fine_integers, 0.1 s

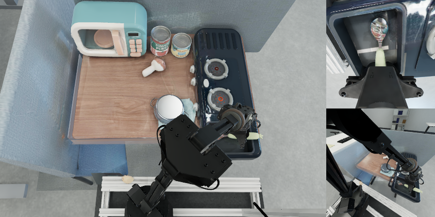R 197 -273 55, -3 -32 -95, 99 -12 1, 21. Camera -3 -3 732, 38 -5 -92, -1 -100 5
19661,-27349,5476,21722,19183,-3436,2059

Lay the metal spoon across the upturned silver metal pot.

19655,-27279,5746,21707,19271,-3425,0
